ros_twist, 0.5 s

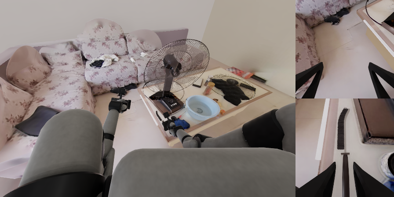R 542 -81 19, 64 30 -71, 41 -91 0, 34. L 589 265 242, 74 10 -67, -3 -98 -19, 89. Base. Camera 63 62 808, 71 1 -70, 0 -100 -1

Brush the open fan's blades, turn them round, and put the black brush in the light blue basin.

right_twist: {linear: {x: -0.002, y: -0.003, z: -0.008}, angular: {x: 0.01, y: -0.01, z: -0.02}}
right_gripper: {position: 0.000}
left_twist: {linear: {x: 0.001, y: 0.003, z: -0.001}, angular: {x: 0.00, y: 0.00, z: 0.00}}
left_gripper: {position: 0.089}
cmd_vel: {linear: {x: 0.000, y: 0.000}, angular: {z: 0.000}}
